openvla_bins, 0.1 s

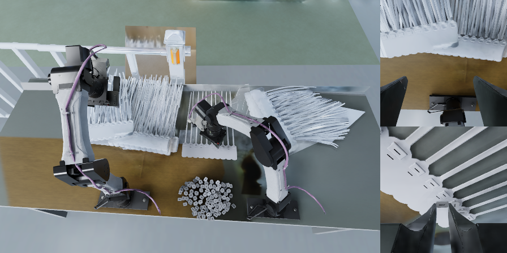R 129 85 1034, -1 49 87, 61 -69 39, 15. L -307 -83 794, 0 1 100, 100 4 0, 87. Camera 969, 1 -49 -87

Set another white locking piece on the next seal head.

128 128 128 128 128 128 0 128 128 128 128 128 128 255
